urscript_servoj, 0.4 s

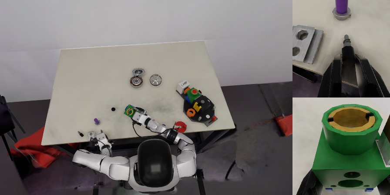R joints -42 -20 55 6 19 17 -3, 350 83 73, 66 71 -27, 74 -53 41, 63. L joints -40 75 -121 -16 -78 -64 57, 234 281 11, 82 30 -49, 34 -94 0, 16. Camera -100 35 1049, 49 -3 -87, -5 -100 0
servoj([-0.7307, -0.3564, 0.9582, 0.1010, 0.3310, 0.3023, -0.0569]) # right
rq_move(60) # right
servoj([-0.6974, 1.3123, -2.1156, -0.2779, -1.3666, -1.1257, 0.9892]) # left
rq_move(206) # left

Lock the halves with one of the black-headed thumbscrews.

servoj([-0.6473, -0.4077, 0.9126, -0.0847, 0.4064, 0.3534, -0.0982]) # right
rq_move(103) # right
servoj([-0.7131, 1.3426, -2.1194, -0.3142, -1.3590, -1.1148, 0.9912]) # left
rq_move(252) # left
